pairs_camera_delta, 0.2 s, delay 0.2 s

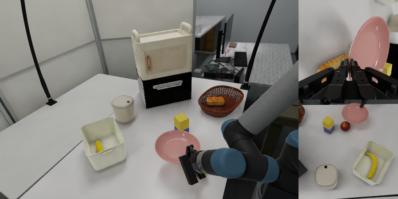R 162 252 753, -17 30 94, -34 -91 23, 5. Camera 758, -10 -84 -53

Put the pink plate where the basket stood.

position x=-43 y=+42 z=-37 rotation rx=-0.8 ry=-6.6 rz=-4.2 grip=-5
